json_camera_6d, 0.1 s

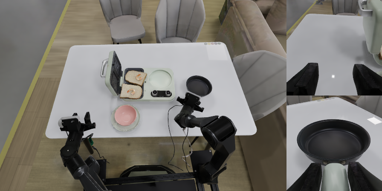R 297 10 967, 47 -53 71, 87 42 -27, 31. L -302 98 801, -8 -62 78, 100 -8 4, 43. Camera 957, -2 -50 -87
{"right": {"position": [0.297, 0.010, 0.967], "rotation": [0.157, -0.739, -0.655, 0.867, 0.421, -0.267], "gripper": 0.031}, "left": {"position": [-0.302, 0.098, 0.801], "rotation": [-0.035, -0.784, -0.619, 0.996, -0.077, 0.040], "gripper": 0.043}}

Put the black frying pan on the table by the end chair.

{"right": {"position": [0.322, 0.040, 0.993], "rotation": [0.164, -0.748, -0.644, 0.828, 0.459, -0.322], "gripper": 0.000}, "left": {"position": [-0.302, 0.098, 0.801], "rotation": [-0.037, -0.784, -0.619, 0.996, -0.078, 0.039], "gripper": 0.042}}
